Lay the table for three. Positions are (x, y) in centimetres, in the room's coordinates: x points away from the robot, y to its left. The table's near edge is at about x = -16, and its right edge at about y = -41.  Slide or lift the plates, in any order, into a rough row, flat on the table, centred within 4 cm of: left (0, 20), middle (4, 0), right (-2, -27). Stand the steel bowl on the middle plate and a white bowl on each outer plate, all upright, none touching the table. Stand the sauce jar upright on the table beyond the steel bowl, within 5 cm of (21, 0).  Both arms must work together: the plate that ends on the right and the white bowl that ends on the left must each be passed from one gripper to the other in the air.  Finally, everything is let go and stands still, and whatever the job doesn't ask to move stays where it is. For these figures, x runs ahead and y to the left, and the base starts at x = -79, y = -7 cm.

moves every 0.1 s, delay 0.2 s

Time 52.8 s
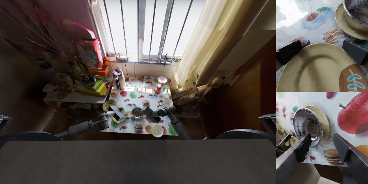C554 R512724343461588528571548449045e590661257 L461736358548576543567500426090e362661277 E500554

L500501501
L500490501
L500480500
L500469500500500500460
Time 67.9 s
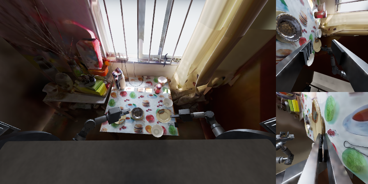C554 R577716337417553515553585490002e644661247 L479683338584530544527405514040e388659228 E500554

R500506500
R500512500
R500513500
R500513500
R500510500
R500510500
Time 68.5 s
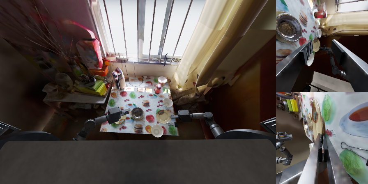C554 R577722337417554515553584490002e643662248 L479683338584530544527405514040e388659228 E500554

R500512500
R499513500
R499513501
R500510501
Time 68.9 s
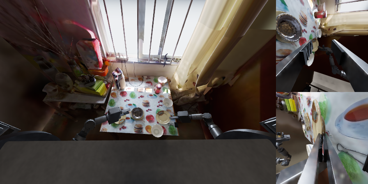C554 R578727337417554515553584490002e642662249 L479683338584530544527405514040e388659228 E500554

R500505500
R500503500
R500502500500500500540
R499500500500500500540
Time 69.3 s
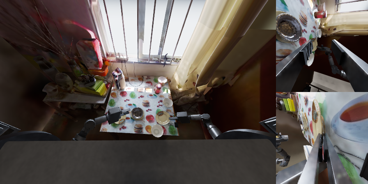C554 R578730337417553515553584490002e641662250 L479683338584530544527405514040e388659228 E500554

R499500500500500500540
R500500500500500500523
R500500500500500500510
hold
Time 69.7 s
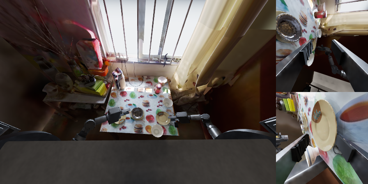C554 R577730337417553515553585490062e641662250 L479683338584530544527405514040e388659228 E500554

hold
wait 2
R506499499
R511498498
R512498498
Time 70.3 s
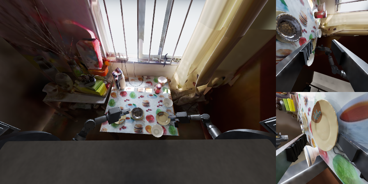C554 R578730337417553515552585490064e642662250 L479683338584530544527405514040e388659228 E500554

R519480496500500500472
R526462495500500500472
R517476497500500499492
R505495499
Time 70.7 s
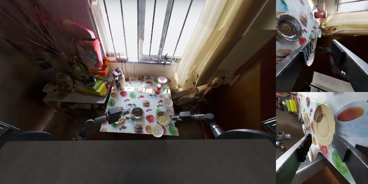C554 R586721336417553515552585490036e646661248 L479683338584530544527405514040e388659228 E500554

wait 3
R499500501e499500501
R495502503497499497500e496502507
R490504506494498494500e492504515
R488504511493499491500e489505522
